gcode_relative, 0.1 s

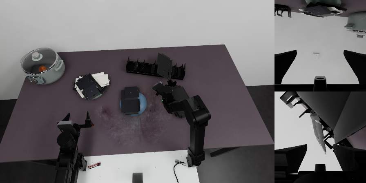R 512 -216 88, 96 -10 -25, -12 69 -72, 59. L 243 319 183, 99 0 -14, -1 100 -9, 106. Camera -97 -3 986, 51 -1 -86, -3 -100 -1

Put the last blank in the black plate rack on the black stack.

T1 G91 G1 X1.2 Y0.2 Z-1.2 A-0.6 B-0.2 C0.1 S59.7
